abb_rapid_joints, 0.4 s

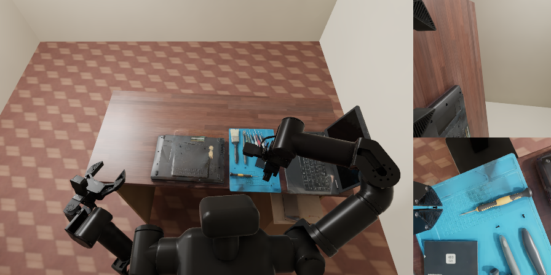R joints 41 -133 -57 -124 -106 75 9, 337 -209 57, 0 0 -100, 92 -40 0, 3. L joints -2 8 58 -138 -11 54 -89, 378 438 122, 90 -36 -25, -38 -93 -1, 103. Camera -91 44 1098, 52 0 -85, -1 -100 -1
T_ROB_R: MoveAbsJ [41.5,-132.7,-56.6,-123.5,-105.5,74.7,8.8], vmax, fine, tool0;
T_ROB_R: g_MoveTo 2.8;
T_ROB_L: MoveAbsJ [-2.3,8.1,58.0,-138.1,-11.3,53.9,-89.4], vmax, fine, tool0;
T_ROB_L: g_MoveTo 103.0;

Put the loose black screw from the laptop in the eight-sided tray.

T_ROB_R: MoveAbsJ [35.8,-125.3,-49.4,-131.1,-95.9,73.0,15.6], vmax, fine, tool0;
T_ROB_R: g_MoveTo 0.0;
